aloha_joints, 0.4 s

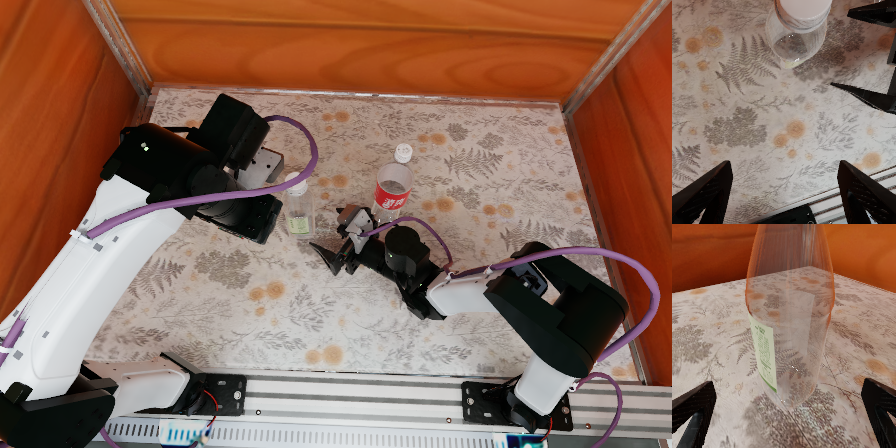R joints 49 111 38 60 -10 -3, 309 62 94, 54 82 -21, 84 -55 1, 91. L joints -27 81 91 -83 -1 -5, 253 179 245, 24 -12 -96, -37 -93 2, 62. Camera -4 50 779, 43 0 -90, 3 -100 2
[-0.477, 1.419, 1.589, -1.454, -0.014, -0.094, 0.68, 0.862, 1.930, 0.667, 1.046, -0.172, -0.061, 1.00]

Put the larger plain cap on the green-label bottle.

done
